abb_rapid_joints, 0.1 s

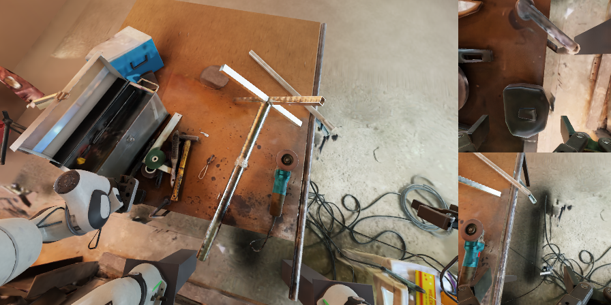R joints -6 -65 -7 -162 0 125 -9, 348 -445 413, 50 2 -87, -4 -100 -4, 88. L joints 38 -3 -18 -166 0 163 113, 331 506 68, 0 1 -100, -100 6 0, 87. Camera 266 43 934, 33 5 -94, 9 -100 -3
T_ROB_R: MoveAbsJ [-6.4,-65.0,-7.5,-161.8,-0.2,125.4,-8.7], vmax, fine, tool0;
T_ROB_R: g_MoveTo 87.8;
T_ROB_L: MoveAbsJ [38.0,-2.7,-18.0,-165.5,0.1,163.3,113.2], vmax, fine, tool0;
T_ROB_L: g_MoveTo 87.3;

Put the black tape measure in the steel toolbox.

T_ROB_L: MoveAbsJ [39.5,3.4,-17.3,-165.1,7.4,168.7,107.9], vmax, fine, tool0;
T_ROB_L: g_MoveTo 87.8;
